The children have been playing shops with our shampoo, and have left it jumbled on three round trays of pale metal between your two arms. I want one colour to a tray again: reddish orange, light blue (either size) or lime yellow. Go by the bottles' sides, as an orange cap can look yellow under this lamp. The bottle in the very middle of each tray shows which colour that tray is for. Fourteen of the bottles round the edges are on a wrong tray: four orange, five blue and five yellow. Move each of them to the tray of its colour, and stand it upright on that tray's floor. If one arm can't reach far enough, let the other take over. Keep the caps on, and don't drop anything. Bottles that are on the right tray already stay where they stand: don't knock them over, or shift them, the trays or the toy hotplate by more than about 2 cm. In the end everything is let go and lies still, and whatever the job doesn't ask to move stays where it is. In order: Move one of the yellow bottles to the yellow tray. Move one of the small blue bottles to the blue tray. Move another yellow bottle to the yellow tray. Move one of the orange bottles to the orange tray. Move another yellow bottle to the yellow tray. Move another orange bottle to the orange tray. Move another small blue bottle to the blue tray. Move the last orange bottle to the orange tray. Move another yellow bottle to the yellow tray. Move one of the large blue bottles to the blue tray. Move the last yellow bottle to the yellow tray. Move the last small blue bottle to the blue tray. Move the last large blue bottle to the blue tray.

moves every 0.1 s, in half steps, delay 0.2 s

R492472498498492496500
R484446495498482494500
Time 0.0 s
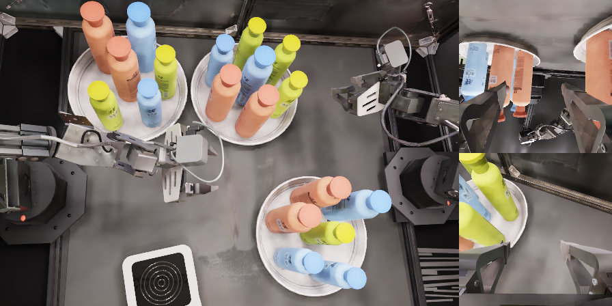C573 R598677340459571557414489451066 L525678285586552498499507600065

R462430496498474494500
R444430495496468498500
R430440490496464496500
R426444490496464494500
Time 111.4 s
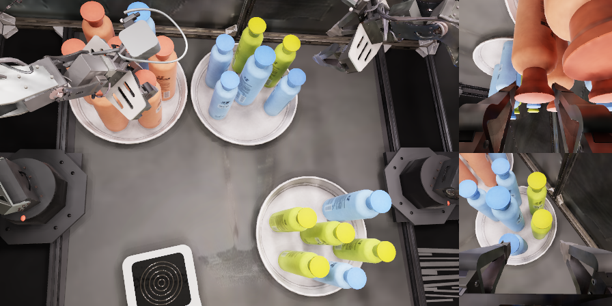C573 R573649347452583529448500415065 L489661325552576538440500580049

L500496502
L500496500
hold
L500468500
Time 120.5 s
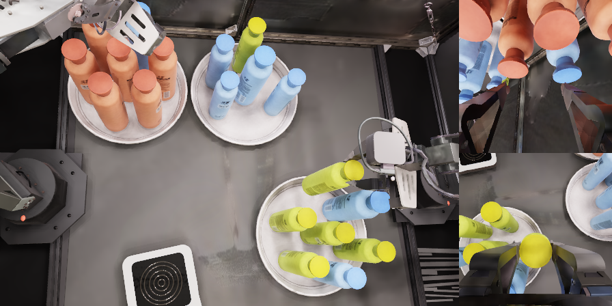C573 R582652281450586499501500400037 L487649347538583542427500568064

R495562488502496492490
R498562496503500490490
R500562498502500492490
R502564498503500490490
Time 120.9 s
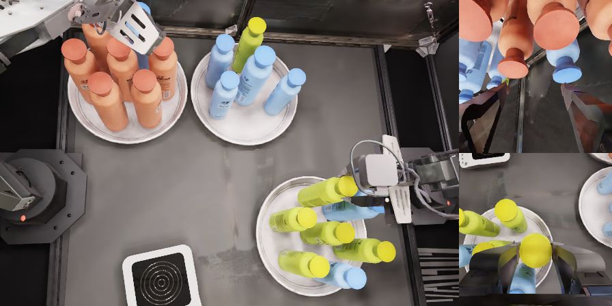C573 R580656275449586496507499400037 L487649347538583542427500568064

R502558498503500490490
R504550500503500490490
R504548500503500490490
R502548500503500490490
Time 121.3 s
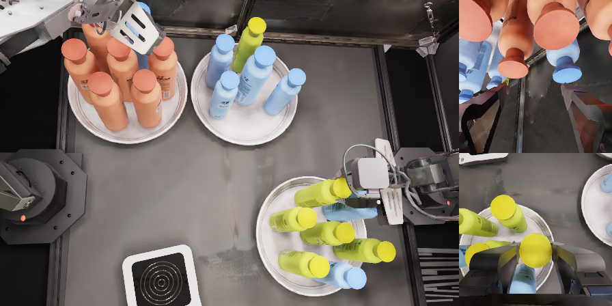C573 R580660275449586496507500400037 L487649347538582542427500568064

R502550500503500490490
R504550500503500490490
R504546500502500492490
R504540502502500492490
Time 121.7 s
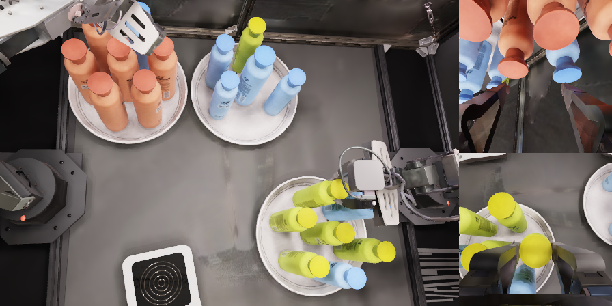C573 R580663275450586496507500400037 L487649347538582542427500568064

R504536502502500492490
R504534502503502490490
R504532502503502490490
R504532502503500490490
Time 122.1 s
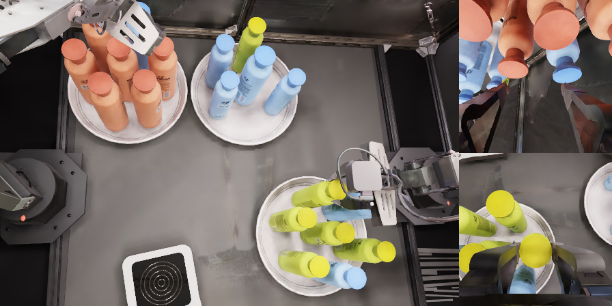C573 R580665275449586496507500400037 L487649347538582542427500568064

R504530500503500490490
R504524500500500494490
R506516500
R502506500
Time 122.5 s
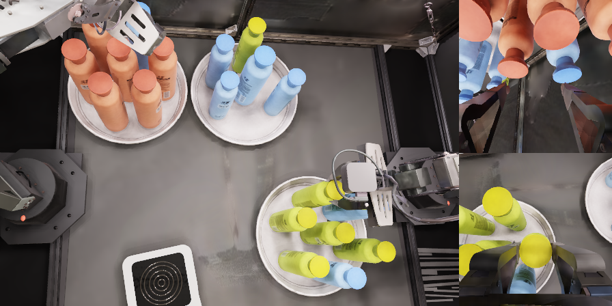C573 R580667275451587497507500400037 L487649347538582542427500568064

R500504502
hold
hold
R502504500
hold
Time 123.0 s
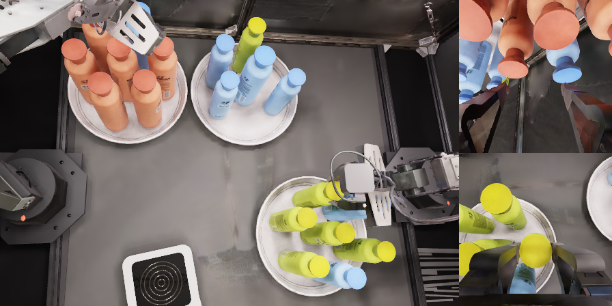C573 R580668275452588497507500400037 L487649347538582542427500568064

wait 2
R502502500500500498529
R502502500500500498529
R500502502500500500525
R500498502500500500507
hold
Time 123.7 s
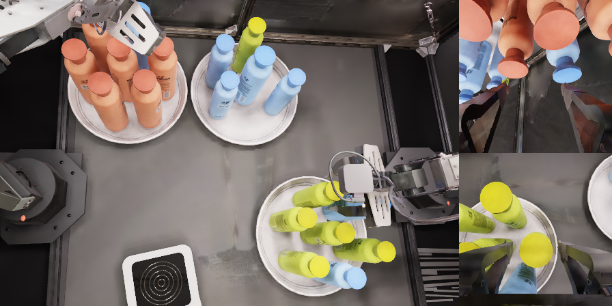C573 R580669275453588496507500400062 L487649347538582542427500568064

R498496500
R498496500
R508460500500500504500
R520422501500498506500
R532398498499492514500
R542398492499486520500
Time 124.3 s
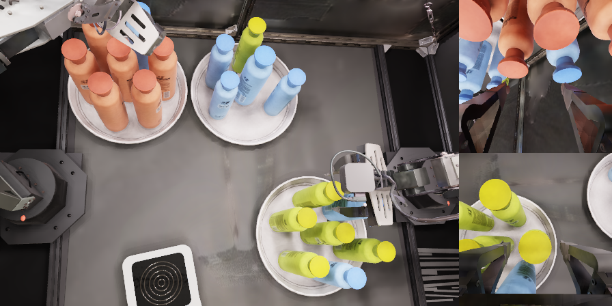C573 R582667275453588497507500400065 L487649347538582542427500568064

R557426483497482520500
R565448477497480520500
R567470477497480516500
R563484479497480512500
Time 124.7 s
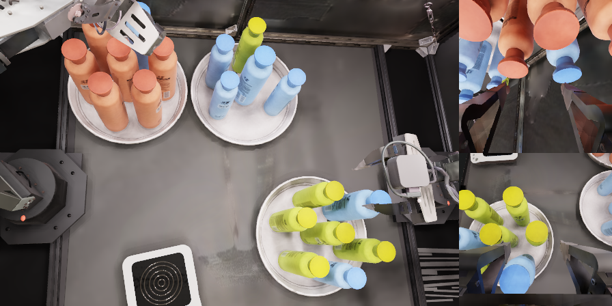C573 R590651275444583492514500401065 L487649347538582542427500568064

R551492483498484508500
R539506484498486506500
R531516486498488504500
R523518487500490502500
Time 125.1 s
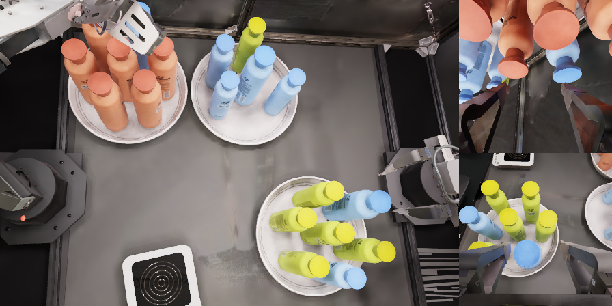C573 R600647272438577485524500403065 L487649347538582542427500568064

R515516489500492502500
R505518490
R498520492
R496522494
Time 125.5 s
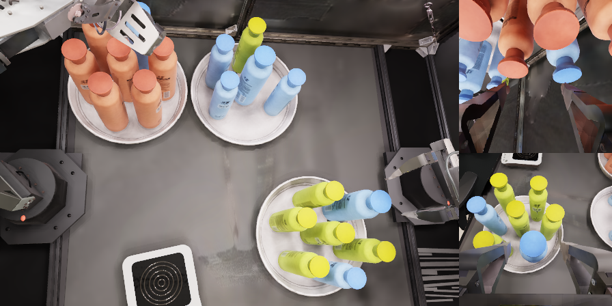C573 R604649270437576481529500404065 L487649347538582542427500568064

R494522494
R494520494
R496518496
R498514496
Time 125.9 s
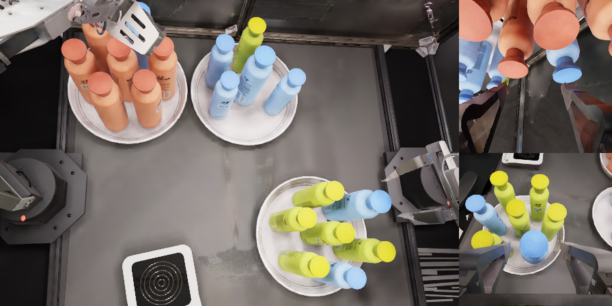C573 R603651270437575481530500405065 L487649347538582542427500568064

R498512496
R498510496
R498508496
R498510498
R500508496
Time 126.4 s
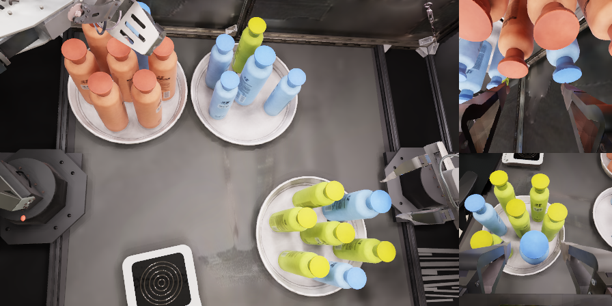C573 R603652270437575481530500405065 L487649347538582542427500568064

R500504498
hold
hold
hold
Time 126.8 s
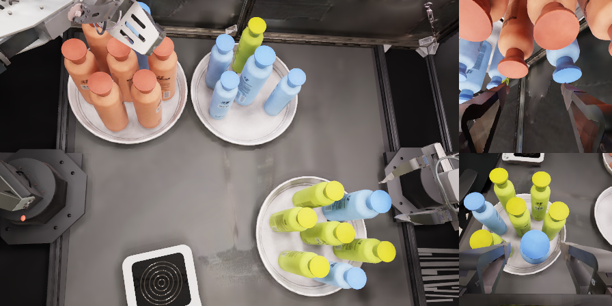C573 R603653269438576481530500405065 L487649347538582542427500568064

hold
R492522500
R486548497
R484548497
R488538499
R494520502500502500460
R496508504500502500460
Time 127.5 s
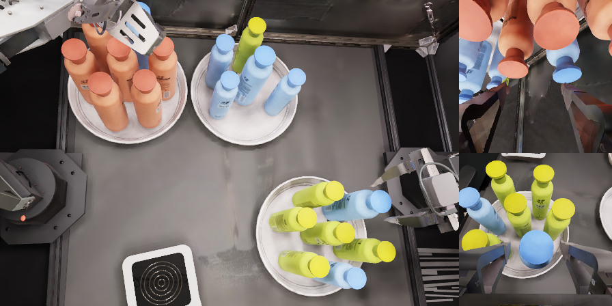C573 R601659268438576480531500405065 L487649347538582542427500568064

R500502504500502500460
R500500502500502500460
R500502502500500500460
R500502504500502500460
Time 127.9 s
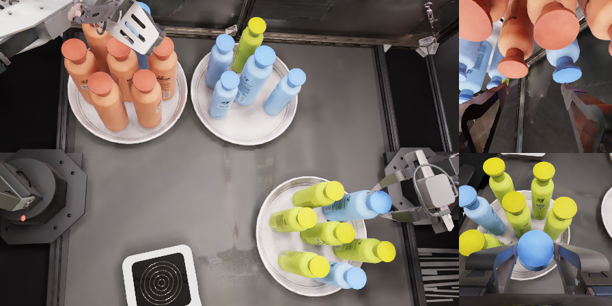C573 R600661268438576480531500405043 L487649347538582542427500568064

R500480502
R502464502
R500426502
R494390500
